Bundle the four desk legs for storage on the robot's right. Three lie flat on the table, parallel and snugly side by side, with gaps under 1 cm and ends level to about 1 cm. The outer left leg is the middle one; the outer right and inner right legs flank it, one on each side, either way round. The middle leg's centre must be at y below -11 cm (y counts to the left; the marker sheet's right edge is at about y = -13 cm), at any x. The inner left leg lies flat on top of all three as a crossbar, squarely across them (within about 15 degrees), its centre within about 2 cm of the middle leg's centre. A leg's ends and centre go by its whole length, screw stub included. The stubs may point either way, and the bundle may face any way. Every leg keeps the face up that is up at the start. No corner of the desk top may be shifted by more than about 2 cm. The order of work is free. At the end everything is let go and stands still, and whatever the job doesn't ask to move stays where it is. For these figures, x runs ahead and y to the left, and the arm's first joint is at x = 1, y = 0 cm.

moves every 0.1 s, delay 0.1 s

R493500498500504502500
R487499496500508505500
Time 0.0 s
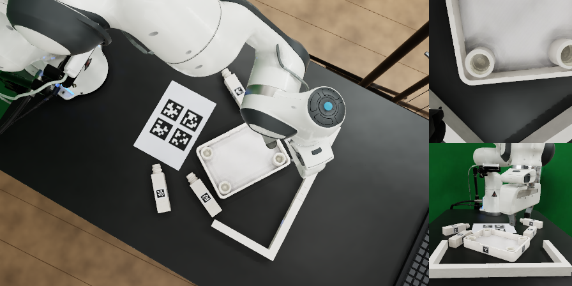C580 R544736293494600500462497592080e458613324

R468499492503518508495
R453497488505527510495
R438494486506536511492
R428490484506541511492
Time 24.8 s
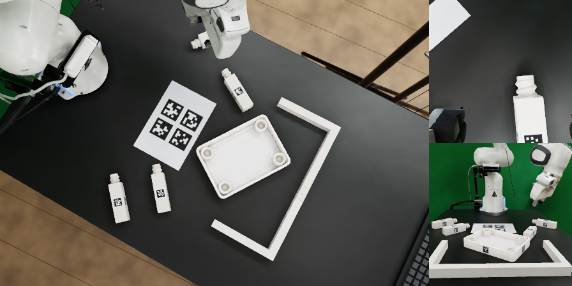C580 R494737363466593488465500594057e437599348

R512519514
R512523509
R509518505
R507512502
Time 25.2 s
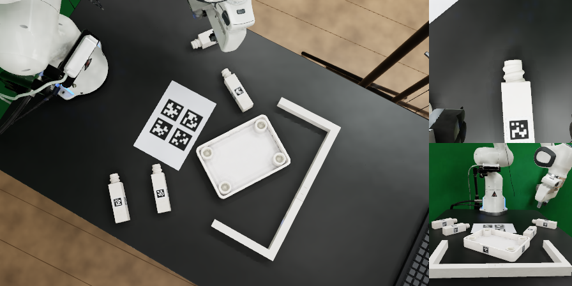C580 R497740368465593489464498593057e441601348

R505505500
R503501498
R503499497497500499500
R502499497497500499500
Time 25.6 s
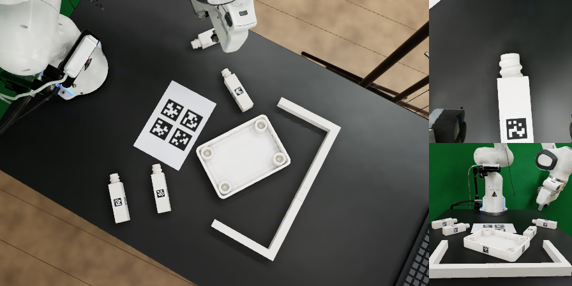C580 R498742369464593489464497593057e445602348

R502499497497500499500
R501499497
R501499497
R501499497
R501499497
R501499497
R501499498
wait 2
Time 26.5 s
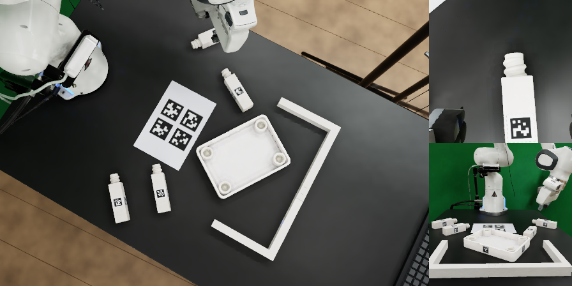C580 R498742368465593487464499593057e445602348

hold
hold
hold
R506514507500496500500
R512528515500491500500
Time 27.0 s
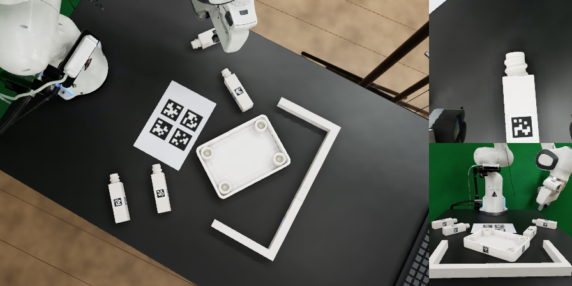C580 R498742368465593487464500593057e446603348

R511538516500492501500
R508545515501495501500
R504545510
R503541505
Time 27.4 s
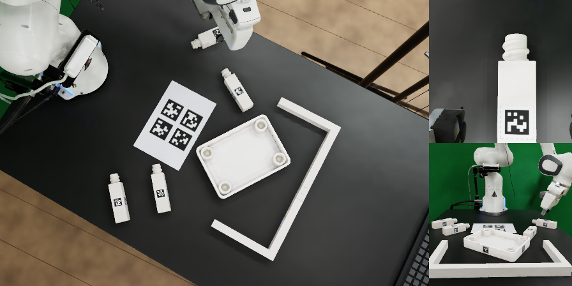C580 R500750371467593483457502590057e454607349

R502534502
R502527502
R502520503
R502515503
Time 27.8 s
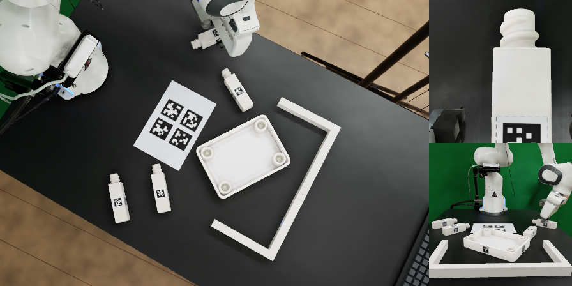C580 R501760371466592483457500590057e462612348

R501511503
R501508503
R500506503501500500495
R500505503501500500495
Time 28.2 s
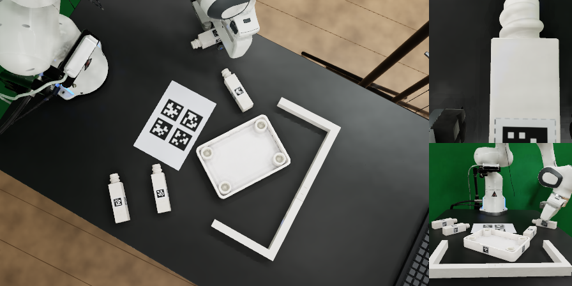C580 R501762371466592483457500590056e464614349

R500505503501500500492
R500504502501500500492
R499504502501500500492
R499504502501500500492
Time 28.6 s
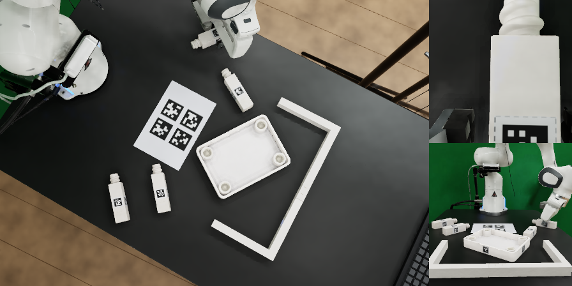C580 R501762371466592483457500590045e465614349

R499504502501500500492
R499504502501500500492
R499504502501500500492
R499504502501500500492
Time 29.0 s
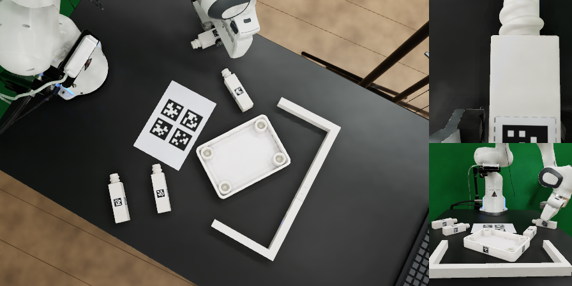C580 R501762371466592483457500590034e465614349

R500503502501500500492
R500503502501500500492
R500503502501500500495
R500503502501500500495
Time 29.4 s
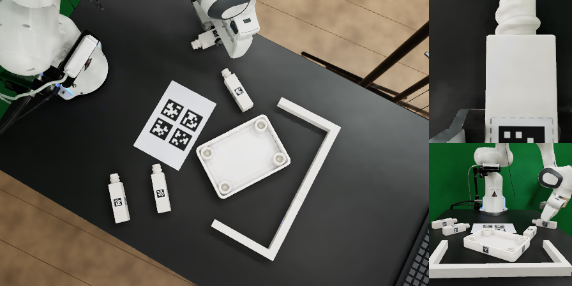C580 R501762371466592483457500590031e465614349

R497496501501500500506
R494489500
R494468499
R494448498
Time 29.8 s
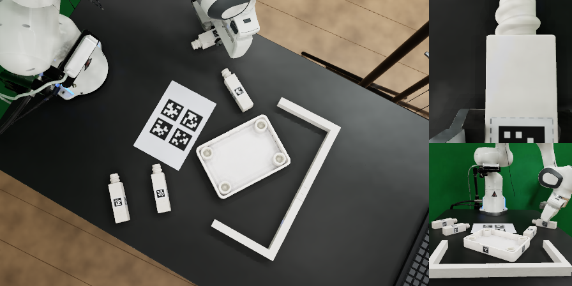C580 R501762371466592484457500590031e464614349

R493431487
R490421475
R484431456500512499500
R478445443500525499500
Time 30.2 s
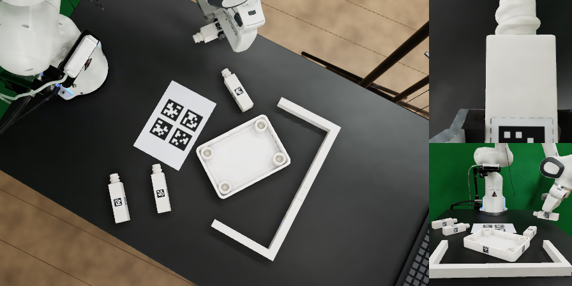C580 R503748370465592485459499591031e454607348

R471464426500534500500
R467479415500537500500
R464487411501538501500
R462490412501539500500
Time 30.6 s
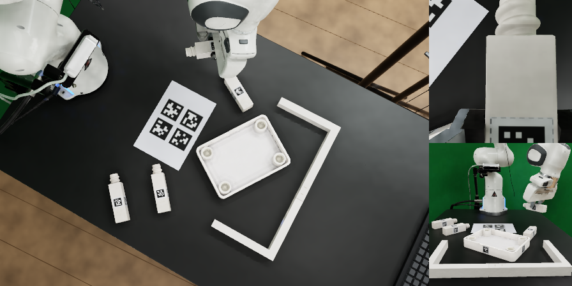C580 R499739348463593495489501599031e440600344

R460490417501539499500
R459489420501539499500
R456489424501540498500
R454489426500541498500
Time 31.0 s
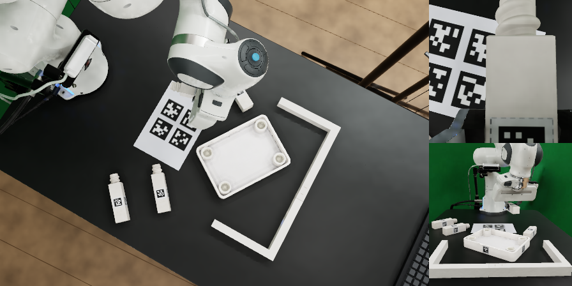C580 R489738320462592510529501596031e435599337

R451489429500542498500
R450490431500542498500
R448490434500542498500
R447491435500541498500
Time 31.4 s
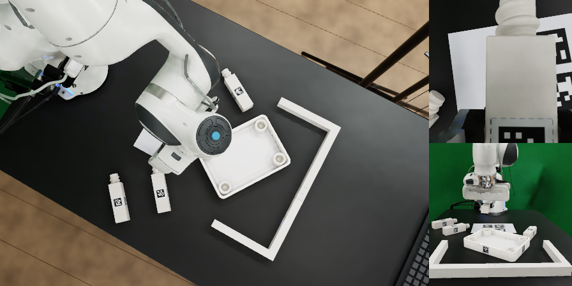C580 R476738295470592524565501576031e431599330

R451491439500539498500
R454492443500537498500
R463496453501534499500
R471501460502532499500
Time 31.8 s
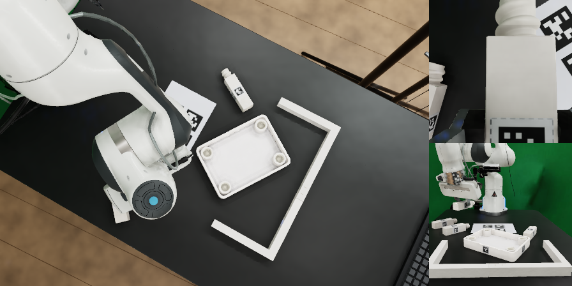C580 R460736275483593532589501546031e427599325

R482513468502522500500
R490522471503512500500
R498525479502506500500
R503524485502502500500
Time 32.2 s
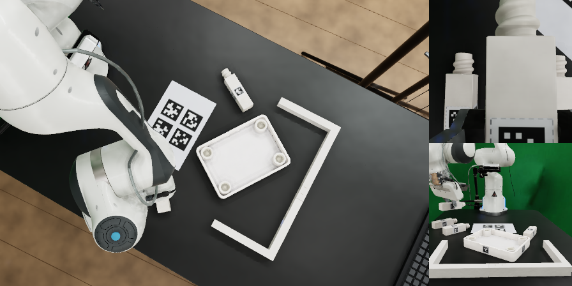C580 R453739265490593535597501525031e428601320

R504516491
R505507496
R505500498502500497500
R505496500501500496500
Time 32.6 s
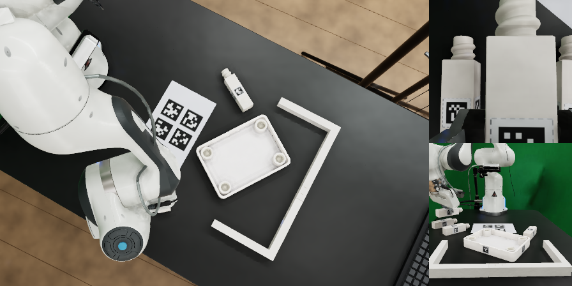C580 R453745261488593535597504524031e434604314

R505495501501500496500
R504495502502500496500
R504495502502500496500
R504496502502500496500
R504496502502500496500
R504496502502500496500
R504496502502500497500
R504496502501500497500
R504496502501500497500
R502511502502500497500
R501527502501501497500
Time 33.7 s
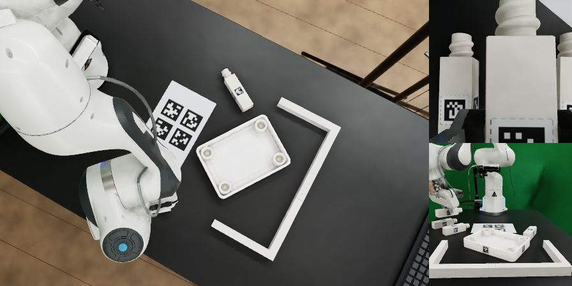C580 R453745261488593535597503524031e435605313

R501540502502501497500
R500547502502500497500
R500542501502500498500
R501534499502500498500
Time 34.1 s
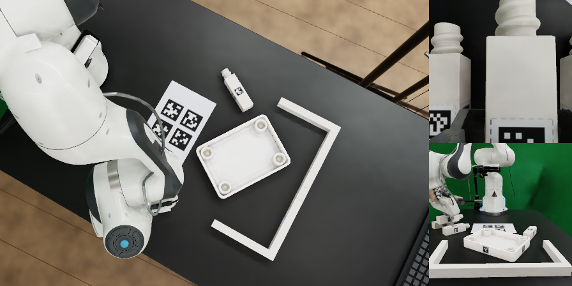C580 R453755262489593535597503523031e440609308

R503521498502500497500
R504512498502500496500
R504504498501500496500
R504503500501500496500
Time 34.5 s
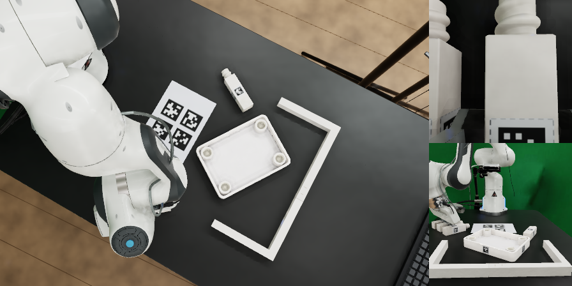C580 R452762261488593536597503524031e444614303

R503503500501500496514
R503503500501501497508
R503503501501501497500
R503502501501501497500
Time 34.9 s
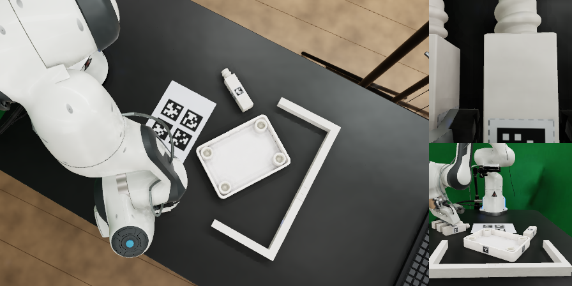C580 R452763261488593535597503524041e444614303

R503500501501501496500
R504499501501501496500
R503499501501501496500
R502489503502500496500
